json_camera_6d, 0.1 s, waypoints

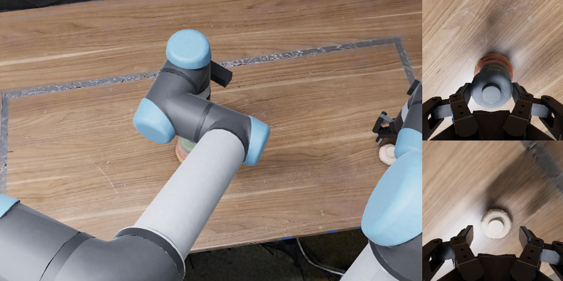R 426 18 1207, 0 43 90, 83 51 -24, 65. L -39 -32 1153, 0 44 90, 83 50 -24, 58. Camera 1146, 0 -43 -90
{"right": {"position": [0.426, 0.018, 1.207], "rotation": [0.565, -0.745, 0.355, 0.825, 0.510, -0.243], "gripper": 0.065}, "left": {"position": [-0.039, -0.032, 1.153], "rotation": [0.558, -0.745, 0.365, 0.830, 0.503, -0.243], "gripper": 0.058}}

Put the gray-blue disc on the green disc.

{"right": {"position": [0.426, 0.018, 1.208], "rotation": [0.565, -0.747, 0.352, 0.825, 0.509, -0.244], "gripper": 0.065}, "left": {"position": [-0.037, -0.023, 1.162], "rotation": [0.561, -0.748, 0.355, 0.828, 0.506, -0.242], "gripper": 0.018}}
